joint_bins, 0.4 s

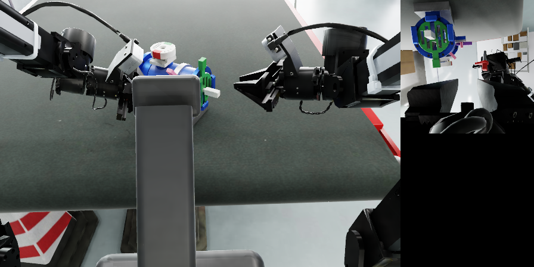R joints -2 82 35 20 -62 -21, 334 -110 194, 45 86 -23, -88 48 7, 29. L joints -7 105 60 -12 69 65, 353 45 162, 8 -95 -30, 99 4 15, 10. Camera -163 -18 507, 75 -2 -66, -3 -100 -1

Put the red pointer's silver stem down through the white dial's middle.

146 166 129 209 114 158 86 127 128 129 130 129 127 0
